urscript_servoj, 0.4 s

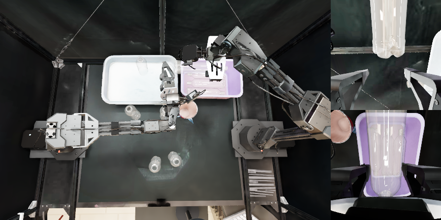R joints -39 3 -13 -6 97 -39, 271 -186 274, 8 -1 -100, 100 -1 8, 49. L joints 4 33 -16 93 89 -16, 264 -12 285, 100 4 0, 0 2 -100, 66. Camera -2 0 857, 18 -3 -98, 0 -100 3
servoj([-0.6754, 0.0567, -0.2298, -0.1115, 1.6849, -0.6732]) # right
rq_move(69) # right
servoj([0.0718, 0.5785, -0.2720, 1.6214, 1.5534, -0.2738]) # left
rq_move(5) # left

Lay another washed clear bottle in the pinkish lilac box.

servoj([-0.8815, -0.0357, 0.1860, -0.1192, 1.3366, -0.8233]) # right
rq_move(161) # right
servoj([0.0835, 0.3694, 0.0353, 1.6298, 1.5540, -0.3840]) # left
rq_move(1) # left
